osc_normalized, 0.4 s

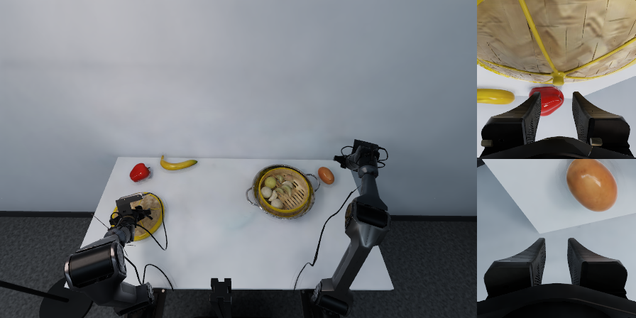R 504 -485 152, 47 -18 -87, 34 94 -1, 23. L 319 410 79, 71 26 -66, -33 94 1, 34. Camera -103 4 951, 62 -2 -78, 0 -100 2

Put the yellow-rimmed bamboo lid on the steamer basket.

[0.003, -0.001, 0.006, 0.000, 0.000, 0.000, 0.52, 0.002, -0.001, 0.001, 0.000, 0.000, 0.000, 0.31]
